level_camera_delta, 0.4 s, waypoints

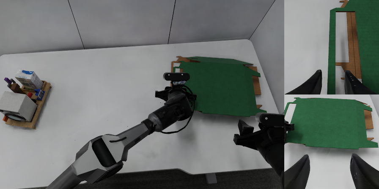R 297 581 202, 1 63 77, 100 0 -1, 49. L 120 761 400, 6 76 65, 100 0 -9, 27. Camera 845, 0 89 45, 100 0 0

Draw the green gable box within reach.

R500500500500500500501 L499499504500500499501
